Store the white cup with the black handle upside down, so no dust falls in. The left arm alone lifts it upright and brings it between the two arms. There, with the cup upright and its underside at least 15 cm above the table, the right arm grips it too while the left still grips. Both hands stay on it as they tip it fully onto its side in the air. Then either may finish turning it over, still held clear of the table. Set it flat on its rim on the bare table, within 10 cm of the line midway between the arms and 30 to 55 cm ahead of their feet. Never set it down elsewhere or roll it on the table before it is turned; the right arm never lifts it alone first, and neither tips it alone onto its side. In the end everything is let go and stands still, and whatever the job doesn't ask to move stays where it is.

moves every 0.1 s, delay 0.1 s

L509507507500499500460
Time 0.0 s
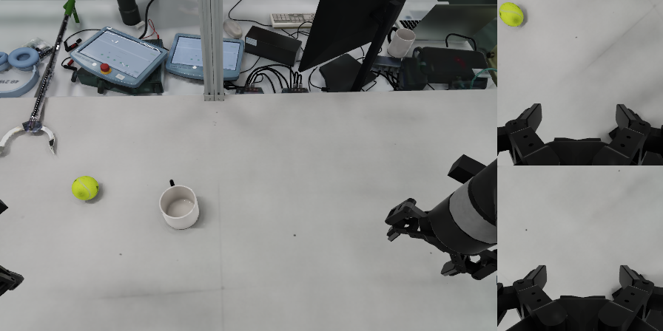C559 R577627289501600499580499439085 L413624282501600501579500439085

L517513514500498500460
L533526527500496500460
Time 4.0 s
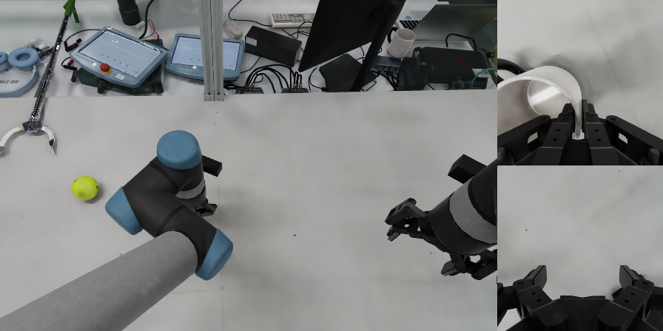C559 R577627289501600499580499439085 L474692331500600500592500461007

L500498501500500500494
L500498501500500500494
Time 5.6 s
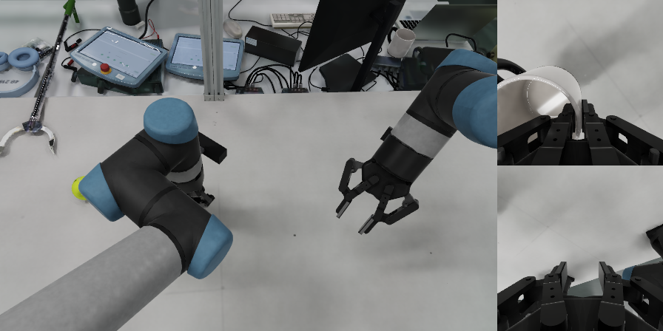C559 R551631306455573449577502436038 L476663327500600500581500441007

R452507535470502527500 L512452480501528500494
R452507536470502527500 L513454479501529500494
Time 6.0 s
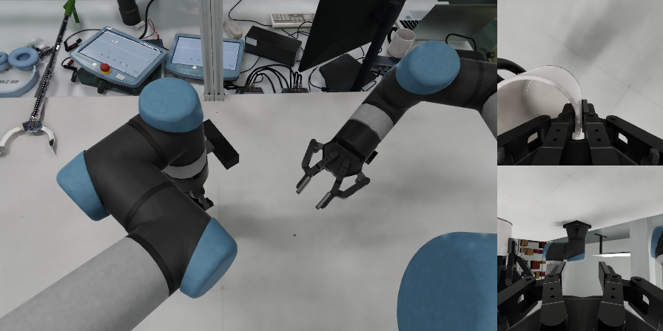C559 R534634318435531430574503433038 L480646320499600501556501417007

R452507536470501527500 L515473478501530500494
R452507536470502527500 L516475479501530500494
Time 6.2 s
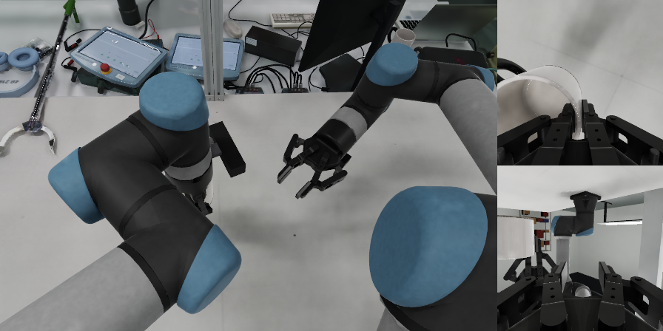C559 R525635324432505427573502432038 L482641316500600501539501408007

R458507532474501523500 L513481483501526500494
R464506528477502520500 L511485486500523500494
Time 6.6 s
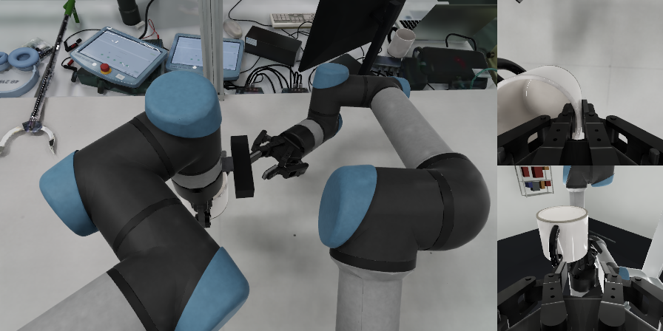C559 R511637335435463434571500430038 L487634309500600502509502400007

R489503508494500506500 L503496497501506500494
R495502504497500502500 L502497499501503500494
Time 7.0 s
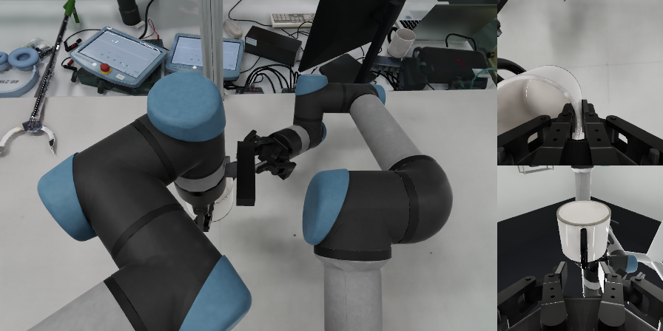C559 R507637338438453438571500429038 L487633308500600502501502400007

hold
hold
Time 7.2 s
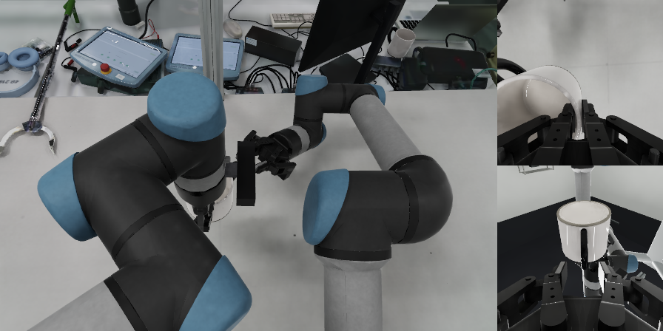C559 R507637338438453438571500429038 L488633308500600502501502400007

R496498494
R491496489
R484493482501500500500
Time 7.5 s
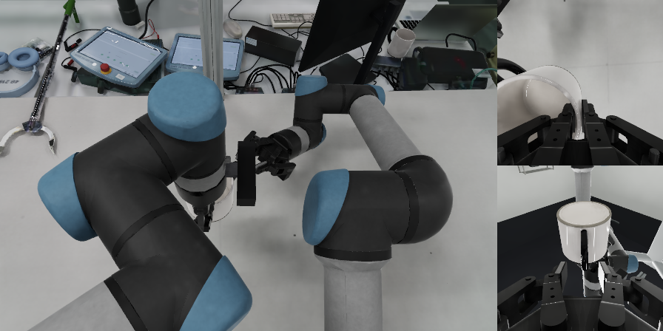C559 R506637337438453438571499429038 L488633308500600502501502400007

R480491479
R482491481
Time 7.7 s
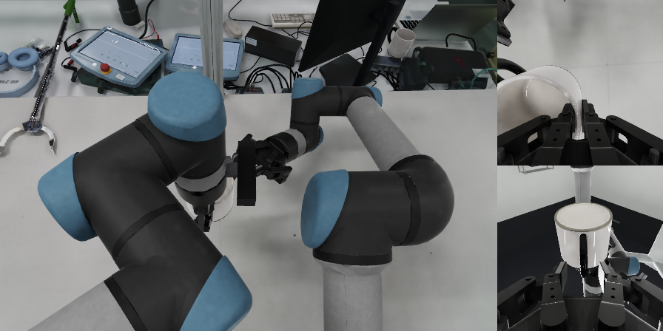C559 R503636334438453438571499429038 L488633308500600502501502400007

R486492485
R491494491
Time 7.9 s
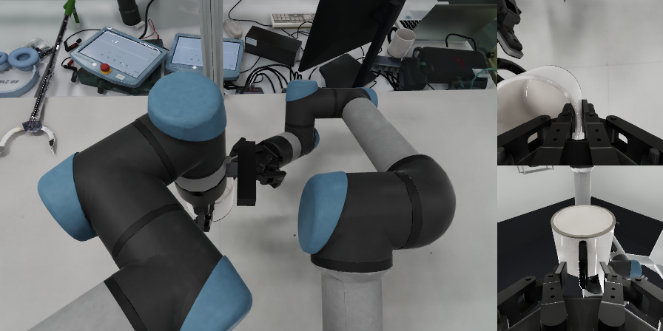C559 R500635331438453438571500429038 L488633308500600502501502400007

R494495494
R497497497
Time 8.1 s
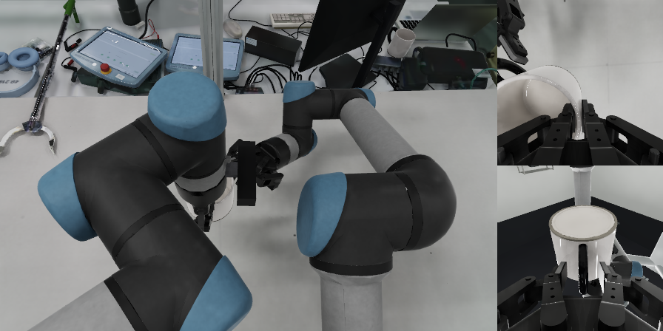C559 R499634330438453438571500429038 L488633308500600502501502400007

R499497498
R499498499501500500462
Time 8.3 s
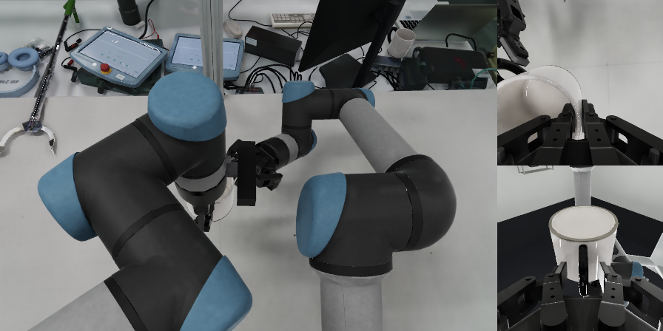C559 R499634329438453438571500429038 L488633308500600502501502400007

R500498500501500500462
R500498500501500500465
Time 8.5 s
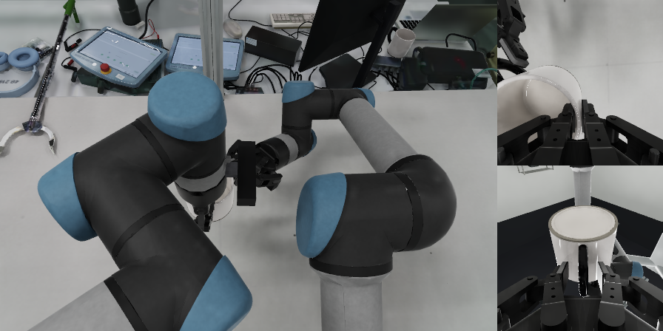C559 R499634329438453438571500429027 L488633308500600502501502400007

R500499500500500500480
R499499499500500500490
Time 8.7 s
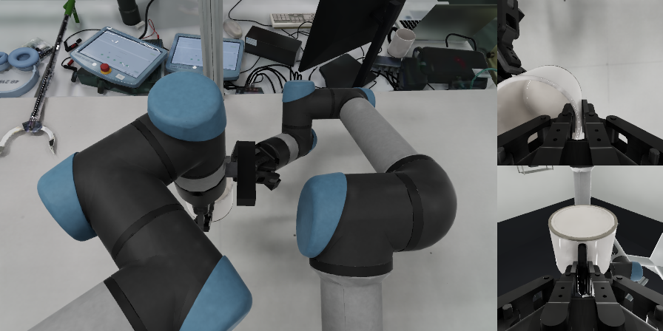C559 R499634329438453437571500429010 L488633308500600502501502400007

R499499499500500500490
R499499499500499500490
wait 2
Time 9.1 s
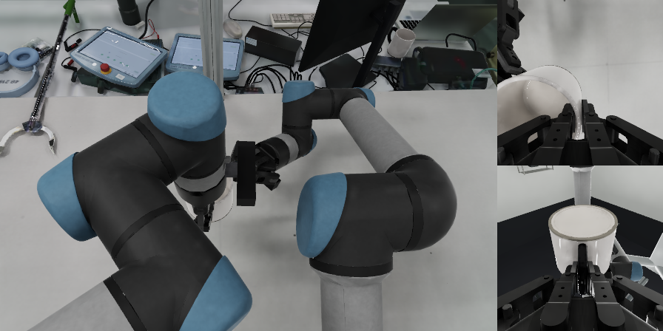C559 R499634329438453437571500430011 L488633308500600502501502400007

hold
hold
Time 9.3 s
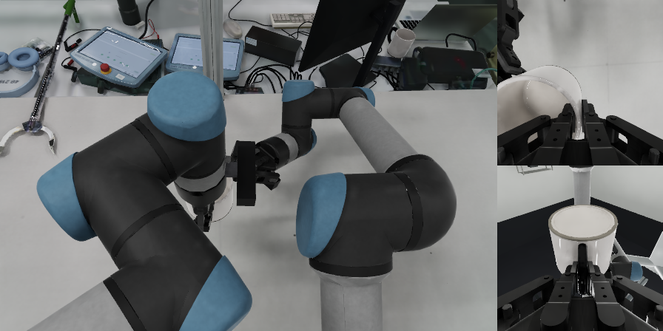C559 R499634329438453437571500430011 L488633308500600502501502400007

R500498500501500498490 L501501501501500498494
R501496501503500497490 L502501501502500496494
R502493502505500493490 L503500502504500492494
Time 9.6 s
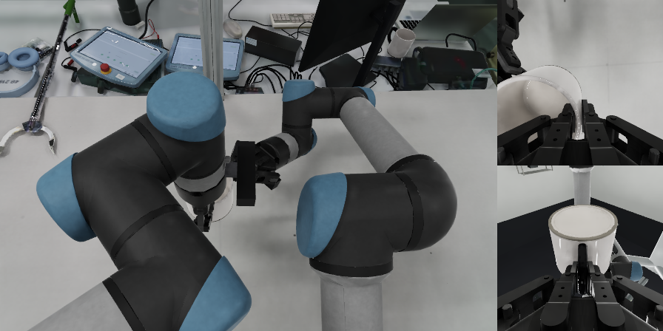C559 R499634329437454437571500430011 L488633308501600503501503400007

R503492502506500491490 L504500502506500491494
R504489503508500487490 L505500503508500487494
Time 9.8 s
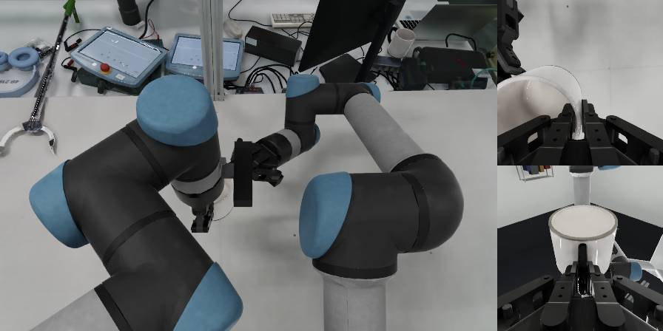C559 R499633330436459435571499430011 L488633309505600506501506400007

R504488504510500486490 L506500504509500486494
R504486504511500484490 L506500504510500484493
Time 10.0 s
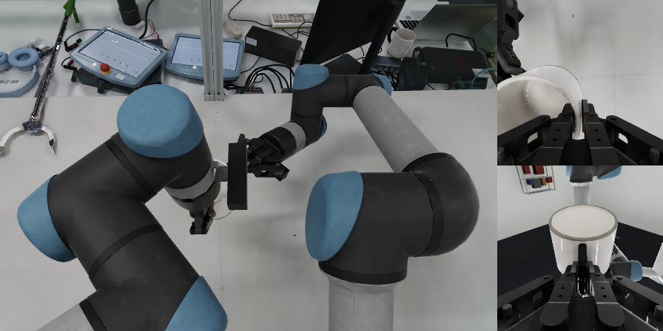C559 R500631330433467434571497430011 L489633309513599511502511401007

R503486503510500484490 L506500504510500484493
R503485503510500484490 L506500504511501483493
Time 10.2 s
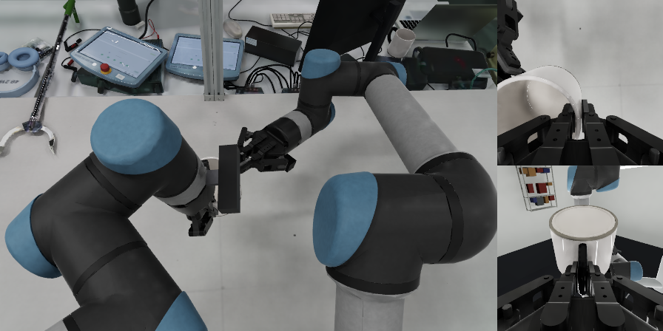C559 R501629331430479432571495430011 L490633310522596517503517401007

R503486503510500484490 L507500505510501484493
R502486502511500484490 L507500505510500484493
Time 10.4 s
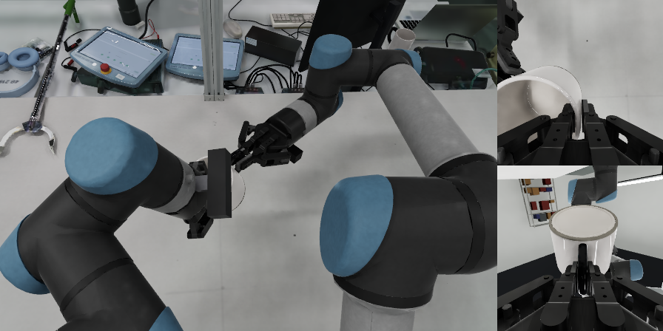C559 R501626332429490430570492429011 L491633311532592523505523403007

R502486502511501484490 L507500504510500484493
R501486501510501485490 L507499504510500484493
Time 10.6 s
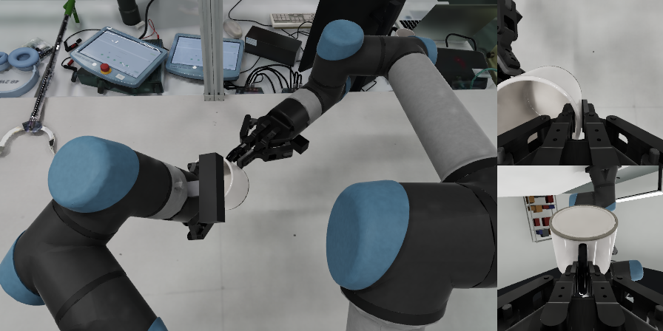C559 R502624332428502430569490429011 L493633312541587529507529404007

R501486501510500485490 L507499504510500484493
R501487501510500485490 L507500505510500484493
